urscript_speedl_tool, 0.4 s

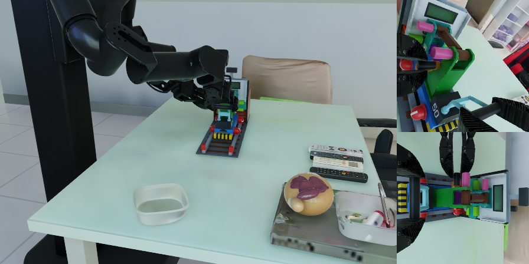R 87 417 1280, 17 64 75, 97 0 -23, 64. L 48 434 1395, 81 52 26, -18 65 -74, 15. Camera 556, 0 37 93, 100 0 0

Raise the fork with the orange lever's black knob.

speedl(in_tool([0.000, 0.000, 0.000, 0.00, 0.00, 0.00]), a=5) # right
rq_move(199) # right
speedl(in_tool([-0.001, 0.027, 0.002, 0.00, 0.00, 0.00]), a=5) # left
rq_move(255) # left
